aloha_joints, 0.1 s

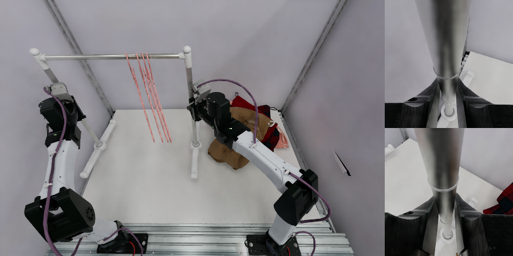R joints 36 103 99 -5 1 -2, 453 24 346, 81 57 -15, 58 -81 4, 18. L joints 24 89 83 -4 -1 4, 452 519 341, 89 42 -15, 42 -91 -5, 19. Camera -75 -2 861, 62 3 -78, 1 -100 -2
[0.411, 1.553, 1.457, -0.065, -0.024, 0.061, 0.22, 0.634, 1.796, 1.729, -0.089, 0.020, -0.032, 0.22]

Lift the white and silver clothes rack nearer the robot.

[0.404, 1.533, 1.468, -0.005, -0.021, 0.060, 0.00, 0.631, 1.774, 1.735, -0.032, 0.017, -0.029, 0.00]
